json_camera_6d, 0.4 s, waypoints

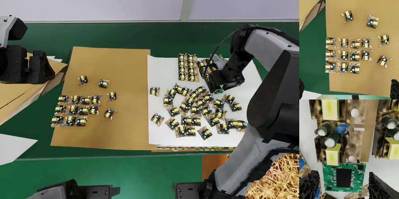R 283 -43 604, -1 50 86, 98 -18 12, 57. L -282 -60 347, -2 6 100, 100 -1 2, 94. Camera 523, 1 -49 -87
{"right": {"position": [0.283, -0.043, 0.604], "rotation": [-0.217, -0.844, 0.490, 0.976, -0.183, 0.117], "gripper": 0.057}, "left": {"position": [-0.282, -0.060, 0.347], "rotation": [-0.013, -0.998, 0.057, 1.000, -0.012, 0.023], "gripper": 0.094}}

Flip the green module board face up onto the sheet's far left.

{"right": {"position": [0.283, -0.041, 0.607], "rotation": [-0.216, -0.846, 0.488, 0.976, -0.181, 0.117], "gripper": 0.056}, "left": {"position": [-0.282, -0.060, 0.347], "rotation": [-0.013, -0.998, 0.057, 1.000, -0.012, 0.023], "gripper": 0.094}}
